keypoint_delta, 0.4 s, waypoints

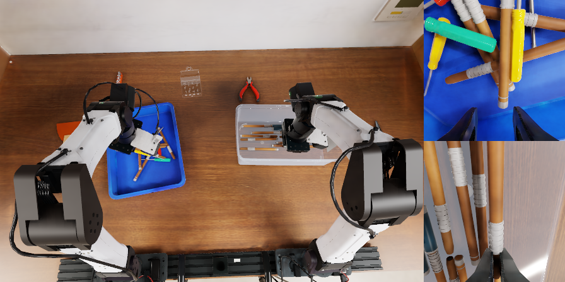R 252 756 283, -1 100 -2, -1 -2 -100, 7. L -253 733 284, -19 98 11, -27 6 -96, 29. Camera 794, 1 93 37, 100 -1 0

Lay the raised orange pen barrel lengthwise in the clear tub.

R499512500502500484502499497 L500522503499497480501504488
